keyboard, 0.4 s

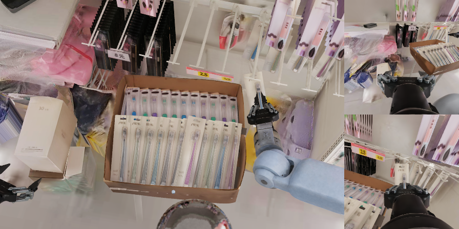R 274 1217 669, 3 33 94, 97 -25 6, 10. L -410 1183 403, 34 60 72, 91 -2 -41, 103. Camera 1950, 0 90 44, 100 0 0

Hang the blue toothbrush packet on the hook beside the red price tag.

R> d1 w8 x10
